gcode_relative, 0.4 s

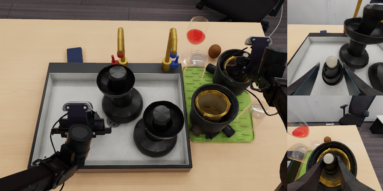R 539 -359 153, 82 3 -57, 1 -100 -4, 33. L 352 165 111, 90 1 -43, 1 -100 0, 59. Camera -5 8 853, 50 -3 -87, -1 -100 3

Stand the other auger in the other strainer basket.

T1 G91 G1 X-0.5 Y-0.9 Z-1.6 A-0.7 B0.0 C-0.3 S0.0
T2 G91 G1 X-0.1 Y0.2 Z0.1 A0.0 B0.1 C0.1 S0.0
